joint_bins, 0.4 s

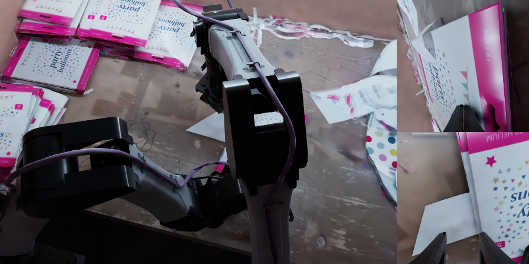R joints 25 130 106 -70 6 45, 390 -70 56, -3 -13 -99, -35 -93 13, 27. L joints -64 121 54 26 -36 65, 293 -143 25, 79 -29 -53, -49 22 -84, 0. Camera -78 -127 833, 46 12 -88, 25 -97 0

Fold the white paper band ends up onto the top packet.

129 129 127 137 118 134 80 128 128 128 128 128 128 0
